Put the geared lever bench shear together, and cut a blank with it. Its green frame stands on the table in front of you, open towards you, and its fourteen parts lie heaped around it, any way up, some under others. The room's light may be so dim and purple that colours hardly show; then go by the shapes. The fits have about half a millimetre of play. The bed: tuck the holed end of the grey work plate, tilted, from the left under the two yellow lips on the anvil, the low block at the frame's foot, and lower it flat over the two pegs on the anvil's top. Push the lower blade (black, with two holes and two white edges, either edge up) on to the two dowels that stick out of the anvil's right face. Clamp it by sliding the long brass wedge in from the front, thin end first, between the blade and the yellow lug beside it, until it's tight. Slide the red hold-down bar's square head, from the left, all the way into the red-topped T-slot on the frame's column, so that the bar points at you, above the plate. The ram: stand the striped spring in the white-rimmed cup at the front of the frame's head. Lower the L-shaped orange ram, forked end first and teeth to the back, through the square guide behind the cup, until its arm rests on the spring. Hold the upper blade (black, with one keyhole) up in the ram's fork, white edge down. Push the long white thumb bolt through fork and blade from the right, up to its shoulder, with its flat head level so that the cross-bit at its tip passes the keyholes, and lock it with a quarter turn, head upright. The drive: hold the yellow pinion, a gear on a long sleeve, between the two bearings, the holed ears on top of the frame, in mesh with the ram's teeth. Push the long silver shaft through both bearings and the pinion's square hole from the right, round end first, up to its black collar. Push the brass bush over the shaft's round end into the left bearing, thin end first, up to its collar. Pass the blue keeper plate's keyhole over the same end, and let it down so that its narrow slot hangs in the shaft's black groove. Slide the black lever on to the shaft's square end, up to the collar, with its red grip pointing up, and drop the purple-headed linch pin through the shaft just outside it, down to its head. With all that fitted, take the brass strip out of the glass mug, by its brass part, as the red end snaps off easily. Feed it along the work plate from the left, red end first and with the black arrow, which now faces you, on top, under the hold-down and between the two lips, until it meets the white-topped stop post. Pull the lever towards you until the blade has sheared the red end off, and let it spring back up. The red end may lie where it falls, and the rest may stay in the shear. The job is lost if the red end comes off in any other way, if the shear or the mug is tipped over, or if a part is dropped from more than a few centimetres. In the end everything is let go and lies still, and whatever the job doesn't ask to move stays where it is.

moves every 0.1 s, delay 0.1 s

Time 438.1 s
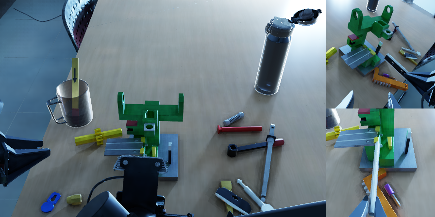C541 R492631345499547588599509496006 L453606347581529551557477421034

R508507520497501491495 L497494504514504500500
R506507516498500493495 L498494504514504500500
R504507516498500495495 L498495504514504500500
R504506516498500496495 L497495504513504500500
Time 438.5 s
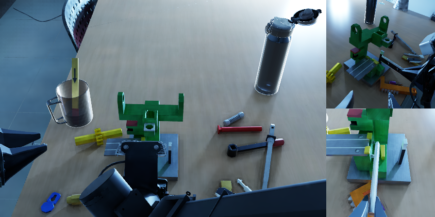C541 R494632352503549587600502495006 L451604349583520551554491416034

R503504512499500497495 L498495503510503500500
R501505509 L499497502508502500500
R500505509 L499498501506502500500
R500505509 L499498501505502500500
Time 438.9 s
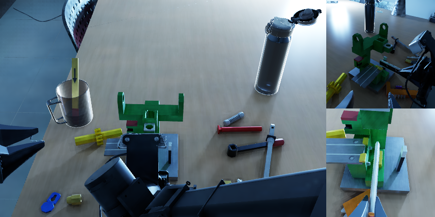C541 R495633356504550587600500495006 L451603350585515551552500414034

R500505508 L499498501505502500500
R500505508 L499499501505502500500
R500504508 L499499501504501500500
R500503505
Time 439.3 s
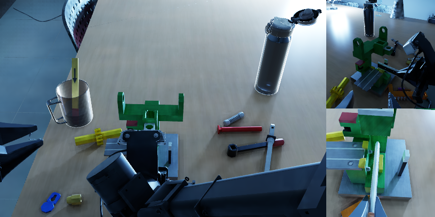C541 R495634359504550587600500495006 L450602350586512550550504414034

R500503502
R501504501
R501503501
R501503501
R501504501
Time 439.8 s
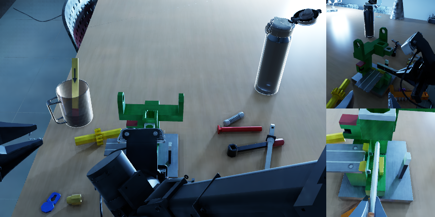C541 R494634360504549587600500495006 L450602351586511550550505414034

R501503501
hold
hold
hold
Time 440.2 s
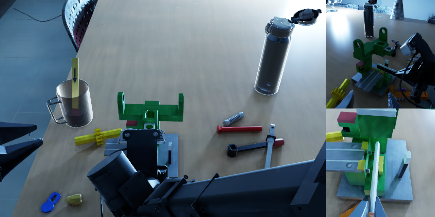C541 R495634360505550587600499495006 L450602351586511550550505414034

R500505507
R499509514
R498510517
R499508516
R500505511
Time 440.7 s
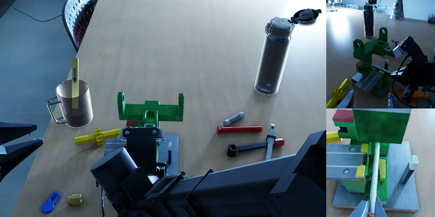C541 R494638365504550586600499495006 L450602351586511550550505414034

R498503505501499500495
R495501502500498501495
R495501500
R495501499
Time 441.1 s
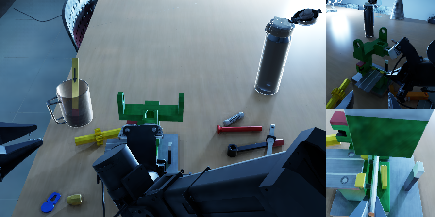C541 R493639367503550587600500496006 L450602351586511550550505414034

R496501499
R496502499
R496502498
R497501498
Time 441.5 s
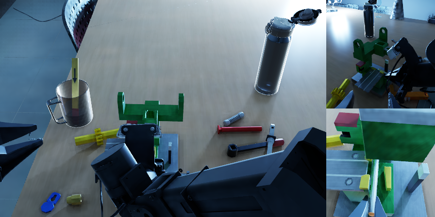C541 R492639367503550587600500497006 L450602351586511550550505414034

R497501498
R496501498
R496502498
R495502498
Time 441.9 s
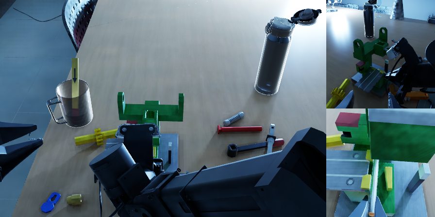C541 R492639367504550587600499496006 L450602351586511550550505414034

R495501498
R494501498
R494501498
R494502498
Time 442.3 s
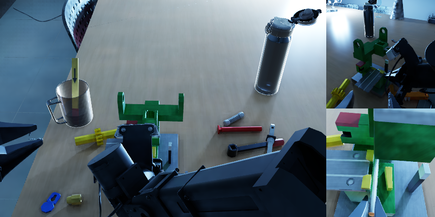C541 R492639367505550587600498495006 L450602351586511550550505414034

R494501498
R495501498
R498502499499499501495
R501502500500500500495
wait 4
R500501500
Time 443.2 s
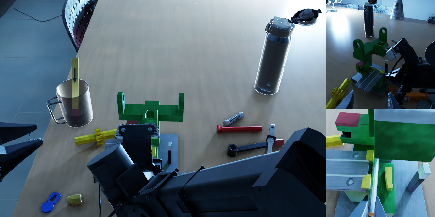C541 R492639367505549587600499495006 L450602351586511550550505414034

R500500500
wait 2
R500500500500500500514
R500500500500500499512
R501500500500500499509
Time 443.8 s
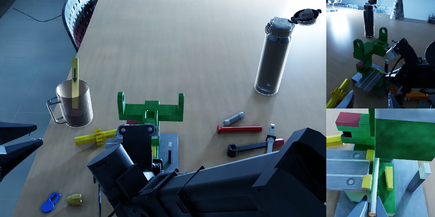C541 R492639367504550587600499496016 L450602351586511550550505414034

R502498500
R501498500
R501498500
R501496495
R501493491
R500491488
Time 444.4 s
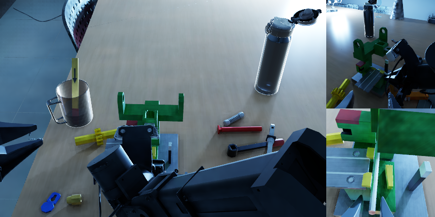C541 R492638366505550587600497496016 L450602351586511550550505414034

R501492487
R502491483
R501488479
R507489481497497500500
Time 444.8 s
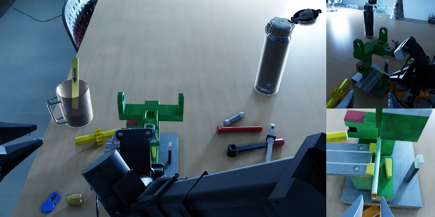C541 R492635360504550587600497496016 L450602351586511550550505414034

R514493484495494499500
R521499490491488498500
R524503494489484497500
R524505496487482497527
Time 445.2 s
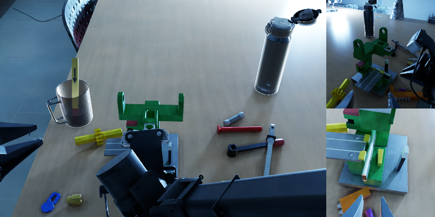C541 R499633356495557582600497508016 L450602351586511550550505414034

R523505495487481497527
R522505494487481497515
R523505493488481497500
R523506493488480497500
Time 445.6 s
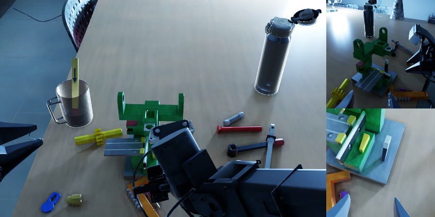C541 R509634355481570569596497529042 L450602351586511550550505414034

R523506492487480497500
R523506492487480496500
R523505492487480497500
R523503492487480497500
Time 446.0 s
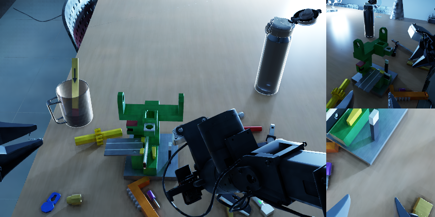C541 R519636354471580552587500549042 L450602351586511550550505414034

R522503491487480498500
R522505491487480497500
R523507490486480497500
R523506490486480498500
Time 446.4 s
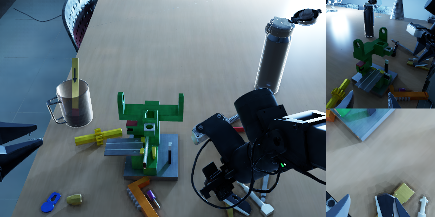C541 R529637353465588532575506566042 L450602351586511550550505414034

R521505489487481499500
R513504490490486500500
R510503490492488500500
R509502492492489500500
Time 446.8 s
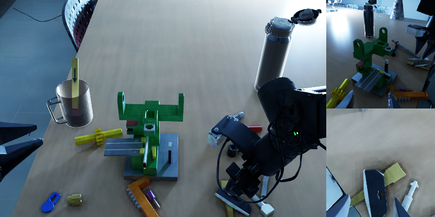C541 R536638351463592515562512577043 L450602351586511550550505414034

R510501493492490500500
R508502493493492501500
R504501493494494502500
R502501493495494502500
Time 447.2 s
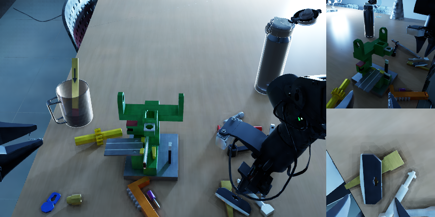C541 R541638350464593506556517581043 L450602351586511550550505414034

R503500494495494502500
R504501494495494501500
R504501493494495501500
R502500494495497501500
